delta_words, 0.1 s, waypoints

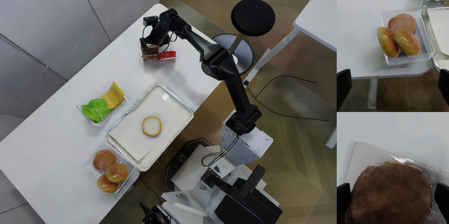R -85 709 527, -40 91 12, 83 31 47, 99. L -120 591 -224, -60 61 52, 69 6 73, 100. Camera 759, 1 97 24, 100 -1 0

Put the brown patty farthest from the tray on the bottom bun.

R left 1 tipaway 0 close 13
